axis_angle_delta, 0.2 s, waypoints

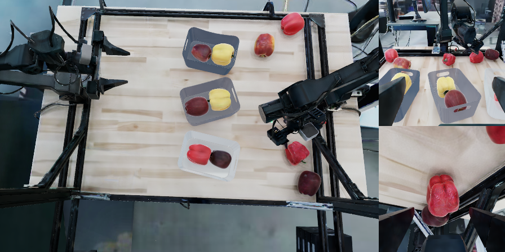R -155 -328 84, -52 -31 -80, 50 -87 1, 79. L 2 221 281, 1 -99 -17, -100 -1 0, 80. Camera -309 25 959, 21 1 -98, 3 -100 0

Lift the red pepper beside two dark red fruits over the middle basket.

right position: -0.8 -0.4 -1.1; rotation: -0.99 0.07 -0.09 0.2; gripper: 8.0
left position: 0.0 0.0 0.0; rotation: -0.11 0.96 -0.25 0.1; gripper: 8.0
